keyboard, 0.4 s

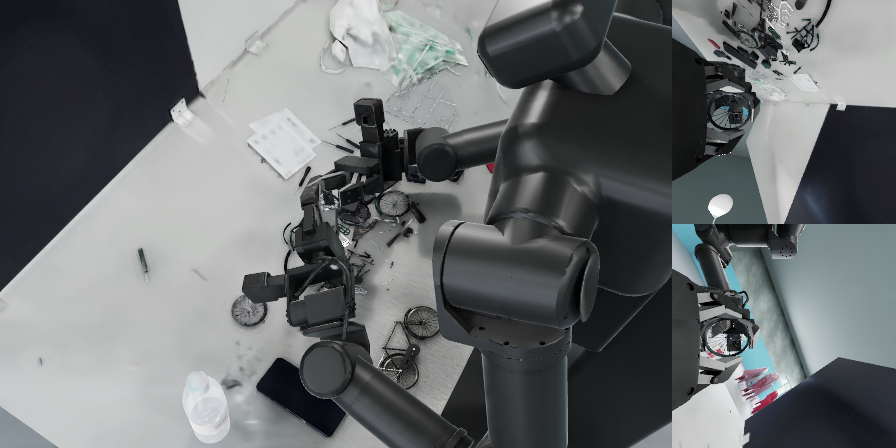R -17 840 611, -58 -39 -72, -81 37 45, 60. L -27 847 599, -2 11 99, -37 -92 9, 62. Camera 1071, 0 84 55, 100 0 0

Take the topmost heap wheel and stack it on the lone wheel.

R> x7 L> x7
